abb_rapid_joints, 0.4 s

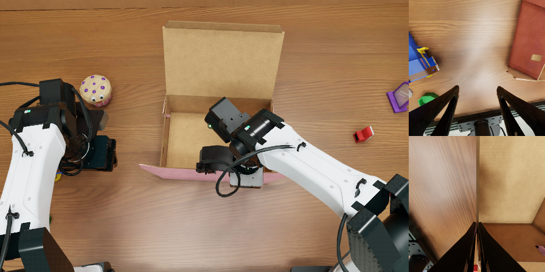R joints 40 100 70 -60 -1 -46, 238 -52 89, 0 0 -100, 100 -8 0, 2. L joints 8 88 64 -65 8 12, 262 259 118, 3 -15 -99, -8 -99 15, 61. Camera 23 42 902, 35 -1 -94, -3 -100 0
T_ROB_R: MoveAbsJ [40.3,100.3,70.4,-60.4,-0.9,-46.2], vmax, fine, tool0;
T_ROB_R: g_MoveTo 2.5;
T_ROB_L: MoveAbsJ [8.1,88.3,63.5,-64.8,8.5,12.1], vmax, fine, tool0;
T_ROB_L: g_MoveTo 60.9;

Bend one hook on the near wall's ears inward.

T_ROB_R: g_MoveTo 0.0;
T_ROB_L: MoveAbsJ [7.9,89.5,61.7,-64.9,10.1,12.5], vmax, fine, tool0;
T_ROB_L: g_MoveTo 62.2;
